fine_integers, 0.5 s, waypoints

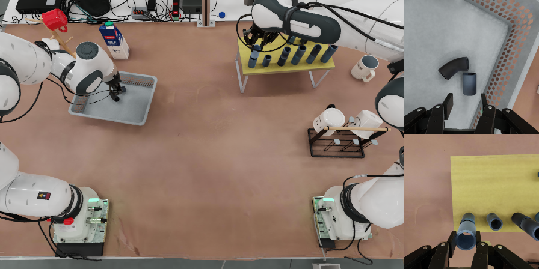R 574 -187 279, 1 0 -100, 8 -100 0, 34. L 533 420 73, 24 6 -97, 95 19 24, 47. Camera -91 18 1046, 36 1 -93, 0 -100 -1
57391,-18660,27867,31361,1205,106,3360,53304,42016,7292,18826,23075,2916,4693

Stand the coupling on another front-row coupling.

57442,-18584,26543,31368,1209,91,42,54836,42229,2308,18814,23048,2898,4647
